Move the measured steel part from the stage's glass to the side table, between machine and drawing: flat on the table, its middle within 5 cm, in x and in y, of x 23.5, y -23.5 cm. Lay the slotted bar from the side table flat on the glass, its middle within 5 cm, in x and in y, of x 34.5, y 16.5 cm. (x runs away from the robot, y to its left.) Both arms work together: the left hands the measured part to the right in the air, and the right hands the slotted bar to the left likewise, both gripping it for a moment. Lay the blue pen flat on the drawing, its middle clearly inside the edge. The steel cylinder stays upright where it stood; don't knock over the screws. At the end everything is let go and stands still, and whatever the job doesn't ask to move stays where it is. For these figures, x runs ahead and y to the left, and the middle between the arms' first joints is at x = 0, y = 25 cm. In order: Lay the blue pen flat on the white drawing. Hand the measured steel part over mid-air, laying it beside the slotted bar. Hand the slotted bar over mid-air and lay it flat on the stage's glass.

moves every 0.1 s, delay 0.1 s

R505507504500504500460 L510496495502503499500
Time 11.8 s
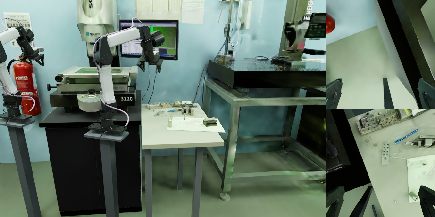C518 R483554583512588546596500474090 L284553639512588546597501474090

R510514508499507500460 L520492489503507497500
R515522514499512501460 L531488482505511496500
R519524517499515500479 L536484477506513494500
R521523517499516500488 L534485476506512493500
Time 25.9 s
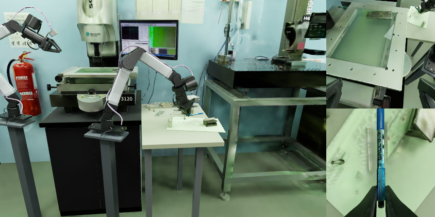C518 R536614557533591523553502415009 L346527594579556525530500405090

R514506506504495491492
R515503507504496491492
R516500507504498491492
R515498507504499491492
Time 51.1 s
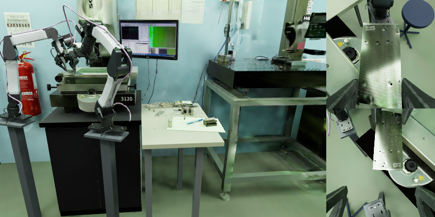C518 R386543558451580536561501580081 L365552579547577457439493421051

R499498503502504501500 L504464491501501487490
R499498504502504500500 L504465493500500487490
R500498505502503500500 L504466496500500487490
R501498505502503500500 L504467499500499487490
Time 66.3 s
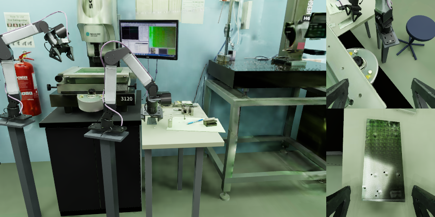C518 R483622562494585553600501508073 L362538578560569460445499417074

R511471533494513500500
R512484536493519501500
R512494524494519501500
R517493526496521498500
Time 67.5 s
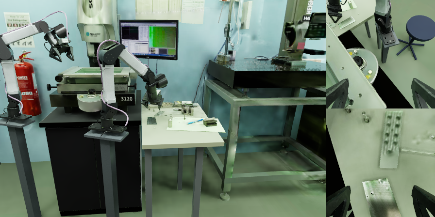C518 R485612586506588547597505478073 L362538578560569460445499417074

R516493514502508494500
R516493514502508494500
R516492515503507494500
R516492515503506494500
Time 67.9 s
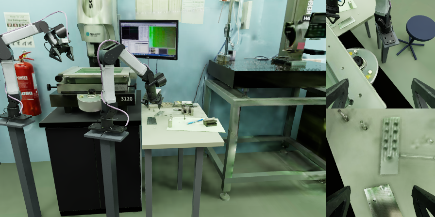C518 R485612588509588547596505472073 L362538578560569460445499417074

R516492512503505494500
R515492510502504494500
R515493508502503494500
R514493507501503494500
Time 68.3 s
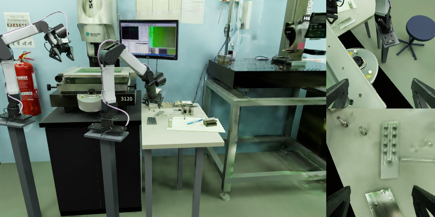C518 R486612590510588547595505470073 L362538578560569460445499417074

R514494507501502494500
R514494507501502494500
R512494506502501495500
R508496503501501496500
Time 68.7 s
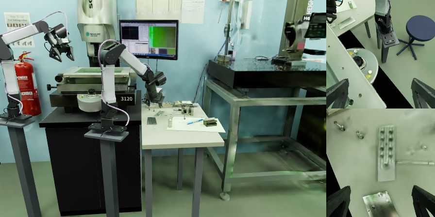C518 R488611591513587547595503468073 L362538578560569460445499417074

R504498502
hold
hold
hold
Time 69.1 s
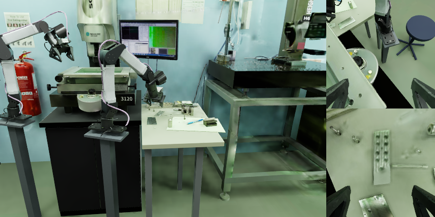C518 R489610592516586548595500467074 L362538578560569460445499417074

hold
R500510502500500500480
R501520505500500500480
R501530506500500501489
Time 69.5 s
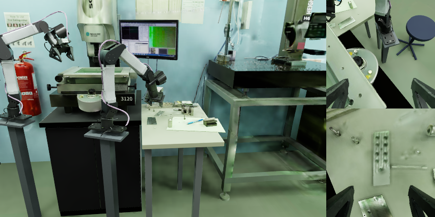C518 R490611593517586548595500467060 L362538578560569460445499417074

R498534504
R497532501
R497525501
R498516500
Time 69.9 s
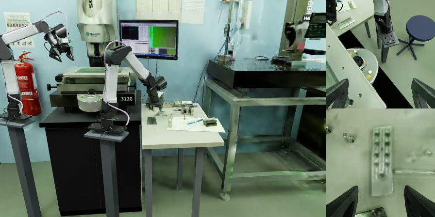C518 R490619594515587547595501468055 L362538578560569460445499417074

R497514499
R496514498
R495516497
R494516496
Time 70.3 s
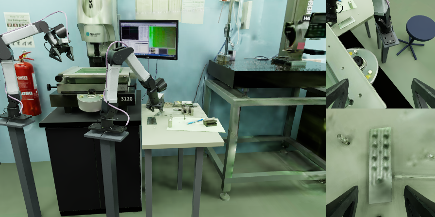C518 R491622596517586549595500467055 L362538578560569460445499417074

R493516495
R493516495
R493517495
R493514495
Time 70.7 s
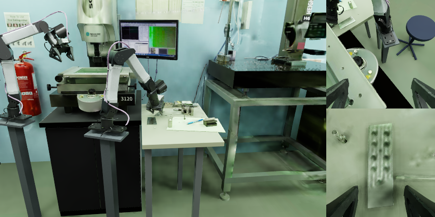C518 R491624596517586549595500467055 L362538578560569460445499417074

R493511495
R493508495
R493508495
R493508494
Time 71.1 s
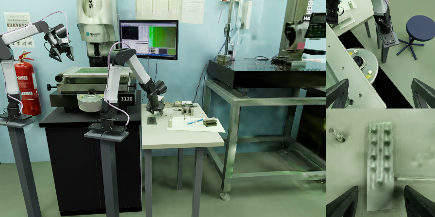C518 R491626596517585549595500467055 L362538578560569460445499417074

R493508494
R493507494
R496504496
R496504497
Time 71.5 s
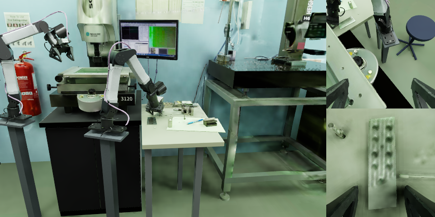C518 R491627595517586549595500467055 L362538578560569460445499417074

R496504497
R496504497
R496504497
R496504497
R496504497
R496504497
R497503497
R496503497
R496503497499500501460
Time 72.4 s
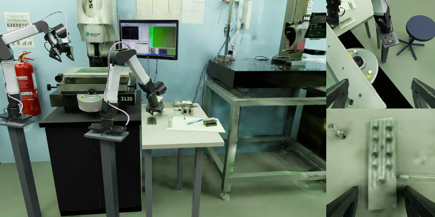C518 R491627595517585549595500467055 L362538578560569460445499417074

R496503497499500501460
R497503497498500501464
R499503496498500501468
R498503496498500501468
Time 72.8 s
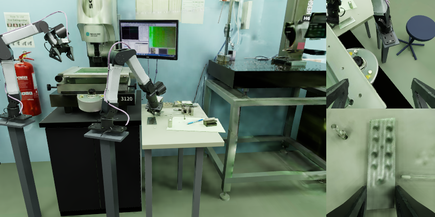C518 R490627596517585550595500468033 L362538578560569460445499417074

R499503496498500501468
R499503496
R499503496
R500491498
R501479500
R503456501
R504436502
R507419501502498498490
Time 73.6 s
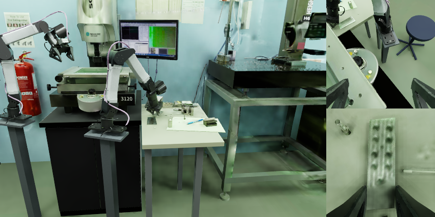C518 R488624594513588545594503467033 L362538578560569460445499417074

R511430505505497495490
R510429501506495496490
R503430493508490498490
R501419487510487498490
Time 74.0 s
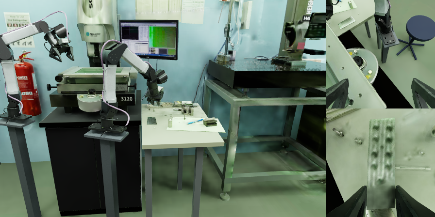C518 R489608593511589544595504469033 L362538578560569460445499417074

R502429494512488495490
R496426494514486494490
R491426492515485494490
R486416488516484493490
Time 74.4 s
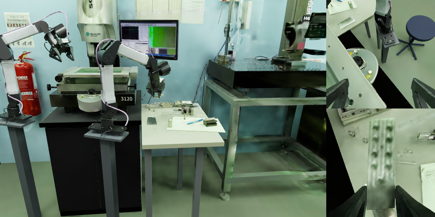C518 R489593587506587549597507476033 L362538578560569460445499417074

R491427493515488491490
R485426493516487491490
R475428493515486492490
R468421492516484491490
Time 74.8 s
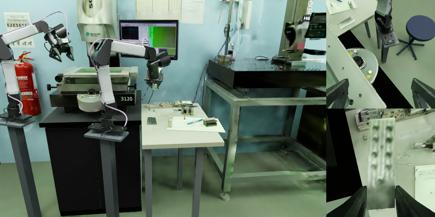C518 R487577582504583556599506485033 L362538578560569460445499417074

R474433495515488490490
R464435499514486490490
R456439500512486491490
R451443503510485491490
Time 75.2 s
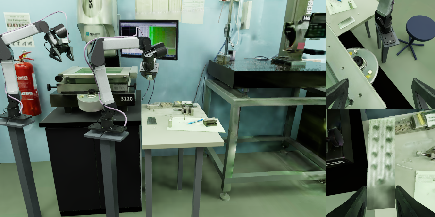C518 R479563579501579562600503494033 L362538578560569460445499417074

R448447506509485490490
R449455507508486491490
R451464507506487493490
R453469506505488493490
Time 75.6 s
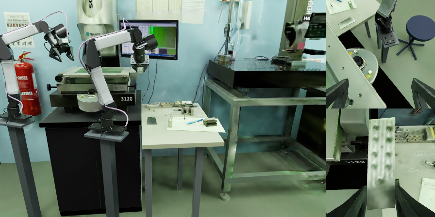C518 R464553580496578563600499508033 L362538578560569460445499417074

R453472505504488493490
R469474502505493493490
R471475499505494493490
R468477498505493493490
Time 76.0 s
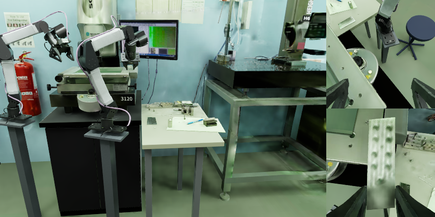C518 R451550582488579560597498522033 L362538578560569460445499417074

R459478498506490493490
R469477498507493494490
R471480495507494495490
R469484494506492496490
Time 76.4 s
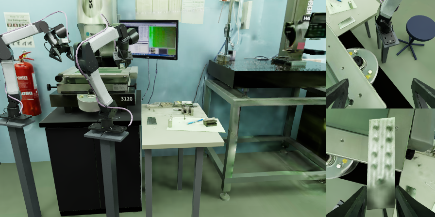C518 R440549581484580558594495533033 L362538578560569460445499417074

R460486493506489496490
R470486494507492497490
R471487491507493499490
R471488491507492499490
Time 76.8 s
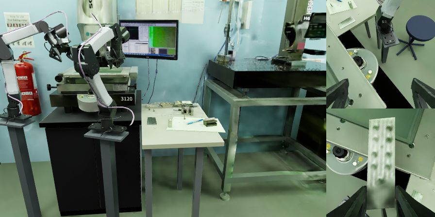C518 R428548578478581554589494545033 L362538578560569460445499417074

R461489490506487500490
R472487493507491500490
R474486492507492501490
R472487491506491502490
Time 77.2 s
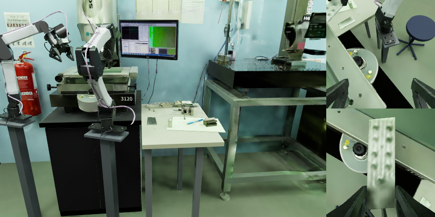C518 R417549574470582549582496557033 L362538578560569460445499417074

R467487489506488502490
R465485486505487503490
R465484484505488504490
R469484486505490504490
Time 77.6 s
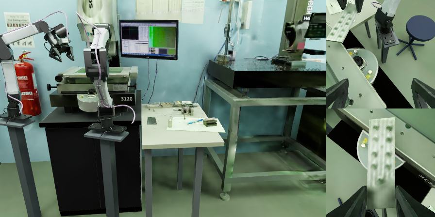C518 R406550568462583540571498571033 L362538578560569460445499417074

R471482486505491505490
R474481487505493506490
R475480488506493506490
R481479494507496507490
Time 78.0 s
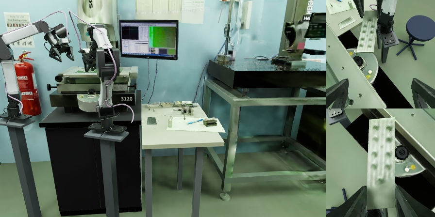C518 R396550561457585529558502581033 L362538578560569460445499417074

R484478503508500507490
R484477510509502507490
R483476514510502508490
R482476516510502509490
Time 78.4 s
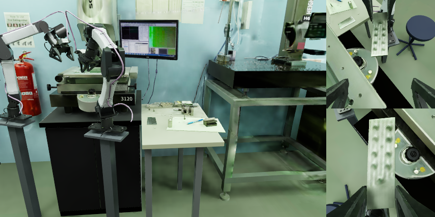C518 R392551558456586525555503584033 L362538578560569460445499417074

R484475516511502509490
R484474514511501509490
R484473513511501509490
R485473513511501510490
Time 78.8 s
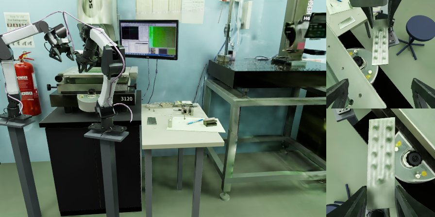C518 R388552560458587524555504583033 L362538578560569460445499417074

R486473513511501510490
R489473512511501510490
R490474510511500510490
R492473509511500510490
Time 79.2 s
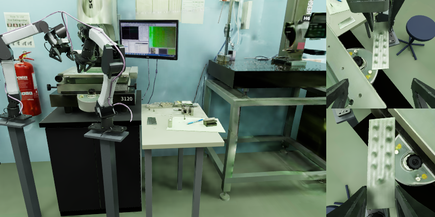C518 R386552561458587524555503583033 L362538578560569460445499417074

R492473509511500510490
R492474509511500509490
R492474508511500510490
R493477507509500509490
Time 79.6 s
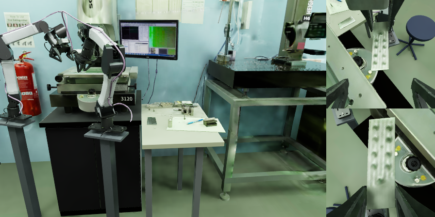C518 R386551562457587526555503583033 L362538578560569460445499417074

R496483505507500506490
R497490503504500504490
R498497502
hold
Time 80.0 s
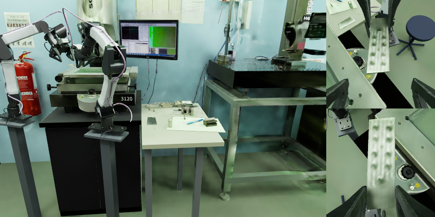C518 R385545564451581533555500583033 L362538578560569460445499417074

hold
R500502499
R500502499
R500502498
R500502498
R500502499
R500502499
R500503499
R500503499
hold
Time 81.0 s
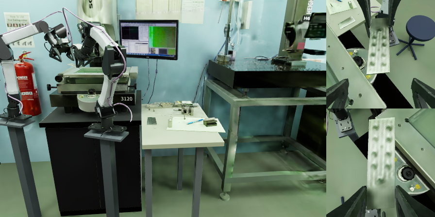C518 R384545564450580533555500584033 L362538578560569460445499417074

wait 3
L505504498
L510507496
L511508496
L512508496501501500500
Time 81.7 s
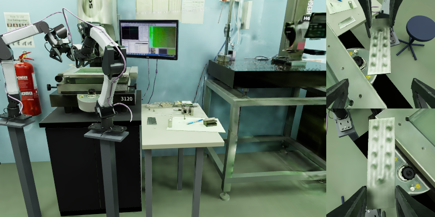C518 R384545564450580533555500583033 L363539578560569460445499416074

L512508496
L512509496
L512511496
L513511497
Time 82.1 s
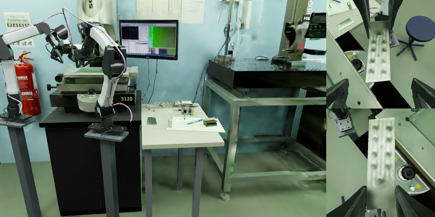C518 R384545564450580533555500583033 L365540577560569459444499417074

L513510497
L512509498
L510508499
L508507501
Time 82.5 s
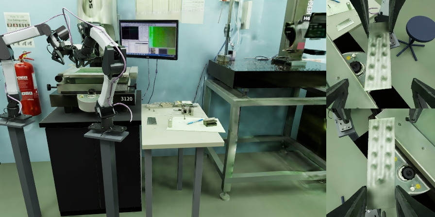C518 R384545564450580533555500583033 L367542575560569459444499417074

L507506501
L506506500
L506506500
L506506500
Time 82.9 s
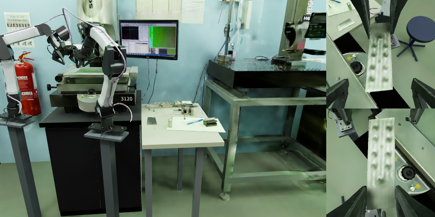C518 R384545564450580533555500583033 L367542576560569459444499417074

L505506500
L503504501
L501502501
hold
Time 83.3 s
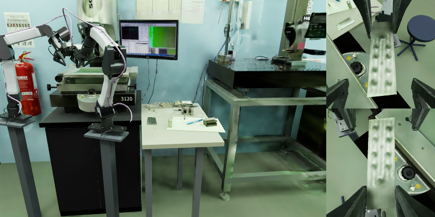C518 R384545564450580533555500583033 L369543576560569460445499417074

hold
hold
L500500500500500501460
L500500499500500501460
L499500499500500501460
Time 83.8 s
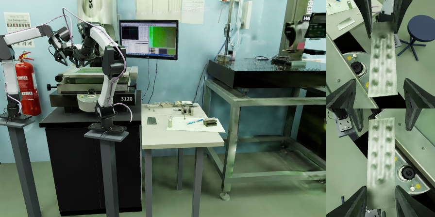C518 R384545564450580533555500583033 L369544576559570460445499417046

L500499501501500500465
L500499501501500500467
L500499501501500500467
L500499501501500500467
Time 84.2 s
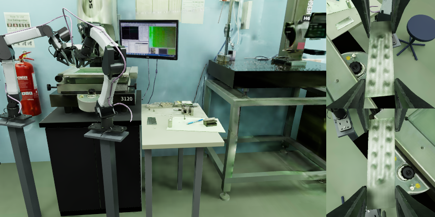C518 R384545564451580533556500583033 L369544575559570459444499417034

hold
hold
hold
hold
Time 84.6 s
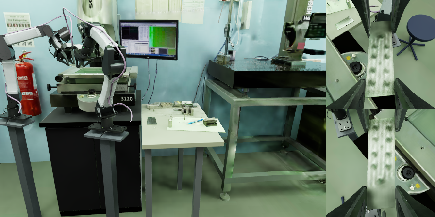C518 R384545564451580533556500583033 L369544575559570460444499417034

R500500500499500500528
R500500500499500500528
R499500500499500500525
L500497498
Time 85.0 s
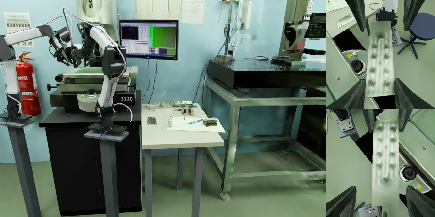C518 R384545563449580532555501584059 L369545576558572461445499416034

R501500502 L500495497498501498490
R502500502 L500495497498502498490
R505498503 L499494504499498498490
R509496503502501499500 L498494512499494498490
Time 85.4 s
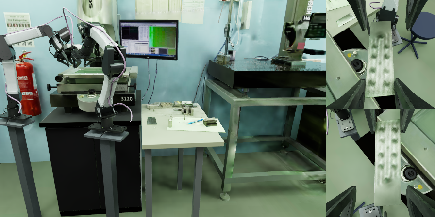C518 R384545563449580532555502584060 L369545576558572462445499416034

R514494504 L502495523499487498490
R516493502502499499500 L506497533500480498490
R517492500502498500500 L511498537500476497490
R516493497502496500500 L514499539501473497490
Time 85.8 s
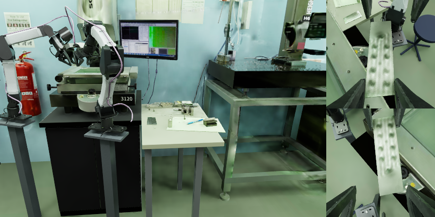C518 R388543567450579536558499581060 L370545582562572467454498411034

R513495495501496500500 L515497540501472495490
R509495493501495500500 L516494542501470494490
R505497491500495500500 L516493543501470493490
R502499492500496500500 L516491544502469492490
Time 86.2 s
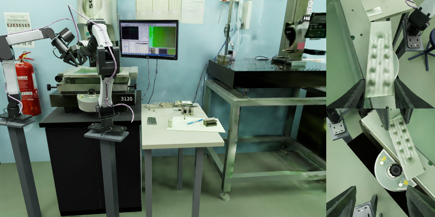C518 R392540568450578538558497581060 L374547591567572482477498403034

R501501493499497500500 L517491544502469492490
R501501494 L517492544502469493490
R501501494 L519493544502468493490
R501501494 L521497544502468493490
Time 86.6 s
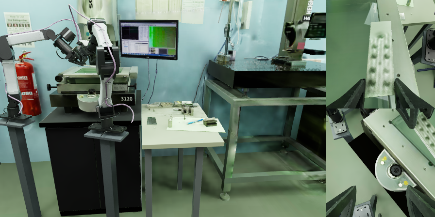C518 R392540567449577538556497583060 L378547600571570498499498400034

R501501495 L522504543502469494490
R501501497 L521508541502471494490
L517506532502477494490
L512508522503484495490
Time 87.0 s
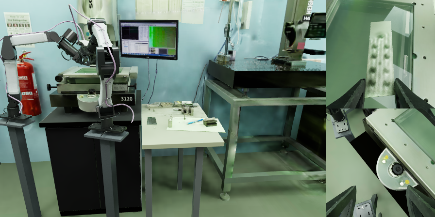C518 R392540566449578536555498583060 L382548610571568518526499403034

L508509515503489495490
L506510511503493495490
L505507509503495495490
L505500509504495494490
